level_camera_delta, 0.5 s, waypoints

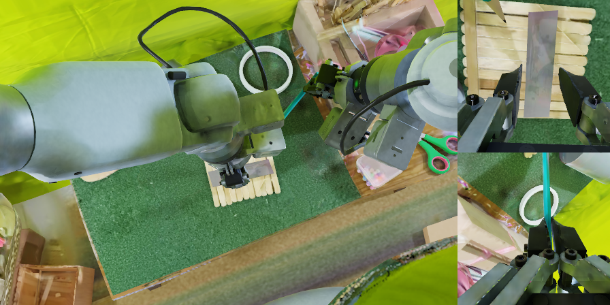R 114 793 353, -37 86 36, -86 -46 21, 5. L 18 928 271, 17 98 4, 22 0 -98, 33. Camera 943, 0 95 31, 100 0 0

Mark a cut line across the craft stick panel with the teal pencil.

R500500500500500500495 L501494500503495495501
